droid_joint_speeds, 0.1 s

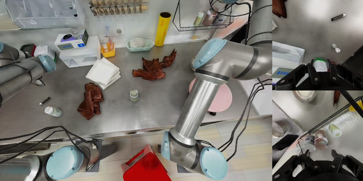R joints 69 -39 29 -112 -95 6, 920 -539 332, 46 -28 -84, 48 87 -2, 87. L joints 109 -79 114 -154 -85 -8, 532 653 177, 43 24 -87, -48 88 1, 52. Camera 77 10 746, 43 1 -90, 1 -100 0

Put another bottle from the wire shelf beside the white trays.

[0.00, 0.00, 0.00, 0.00, 0.00, 0.00, 0.00, 0.26, 0.08, -0.08, -0.02, 0.02, -0.03, 0.41]
